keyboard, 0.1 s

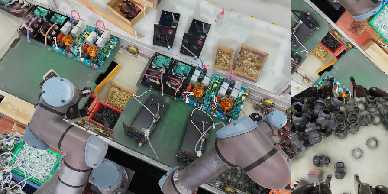R 574 1420 369, 0 100 0, -98 0 18, 43. L -260 917 391, -11 93 36, -96 0 -28, 31. Camera 1487, 0 92 39, 100 0 0

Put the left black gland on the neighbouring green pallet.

R> d1 f8 s1
